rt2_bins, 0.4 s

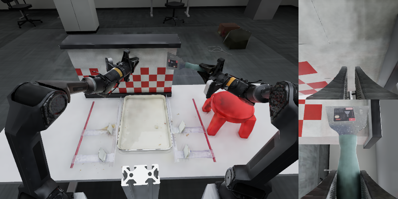R 427 -267 281, 86 51 1, -2 1 100, 27. L 520 29 281, 82 -57 -1, -7 -12 99, 9. Camera -121 -4 637, 72 -4 -70, -5 -100 -1

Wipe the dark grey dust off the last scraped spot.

0 128 128 128 128 128 128 255 128 128 129 128 128 128 232
